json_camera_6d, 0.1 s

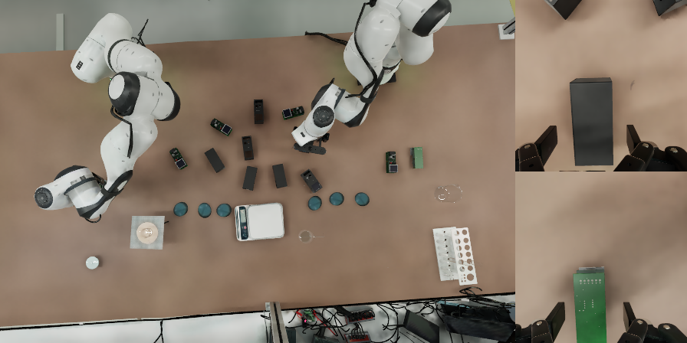R -651 82 1479, 6 0 100, 89 45 -6, 69. L 211 -142 1508, -1 9 100, -98 -20 1, 77. Camera 1525, 0 -11 -99
{"right": {"position": [-0.651, 0.082, 1.479], "rotation": [0.449, -0.893, -0.030, 0.891, 0.449, -0.057], "gripper": 0.069}, "left": {"position": [0.211, -0.142, 1.508], "rotation": [-0.202, 0.976, -0.086, -0.979, -0.202, 0.010], "gripper": 0.077}}

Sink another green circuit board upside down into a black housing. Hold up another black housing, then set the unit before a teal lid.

{"right": {"position": [-0.655, 0.083, 1.483], "rotation": [0.432, -0.902, -0.016, 0.901, 0.432, -0.047], "gripper": 0.068}, "left": {"position": [0.208, -0.131, 1.515], "rotation": [-0.204, 0.973, -0.109, -0.979, -0.202, 0.024], "gripper": 0.078}}
